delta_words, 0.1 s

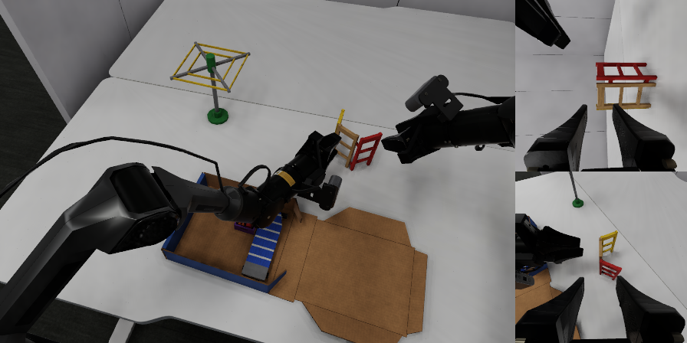R 263 520 464, -50 71 50, 71 0 71, 44. L 156 583 492, 71 3 70, -3 100 -2, 36. Camera 689, 0 81 59, 100 0 0

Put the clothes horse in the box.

R right 0 tipaway 0 open 1 L right 5 down 1 away 7 tipaway 0
